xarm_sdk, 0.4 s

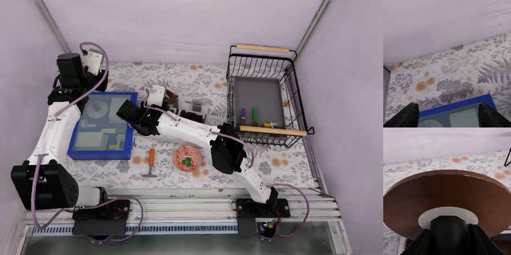R 371 86 209, 89 -24 -40, -24 -97 4, 26. L 427 306 307, 88 -7 -47, -18 -97 -19, 47. Camera -165 8 937, 50 -4 -87, -2 -100 4
right.set_servo_cartesian([370.5, 86.3, 208.7, 174.8, -66.3, -9.3])
right.set_gripper_position(236)
left.set_servo_cartesian([427.1, 306.3, 306.8, -157.9, -59.2, -29.6])
left.set_gripper_position(431)

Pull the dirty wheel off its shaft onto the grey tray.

right.set_servo_cartesian([391.1, 38.6, 240.4, 163.9, -58.7, 0.4])
right.set_gripper_position(140)
left.set_servo_cartesian([432.5, 288.5, 305.8, -164.3, -56.3, -25.1])
left.set_gripper_position(418)
